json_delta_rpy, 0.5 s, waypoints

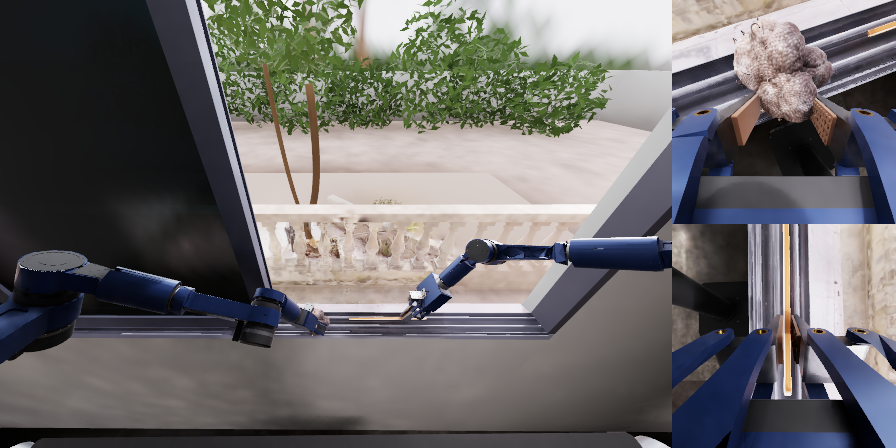R 469 -238 57, 1 43 -90, 100 -2 0, 7. L 434 73 46, 32 -21 -92, -37 -93 8, 48. Base. Camera 17 -1 757, 82 0 -57, -1 -100 0

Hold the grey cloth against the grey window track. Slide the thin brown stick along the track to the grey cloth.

{"right": {"position": {"x": -1.3, "y": 28.2, "z": -4.5}, "rotation": {"roll": -2.3, "pitch": 0.2, "yaw": -0.3}, "grip": 0.02}, "left": {"position": {"x": 0.1, "y": 0.2, "z": -0.1}, "grip": 0.56}}
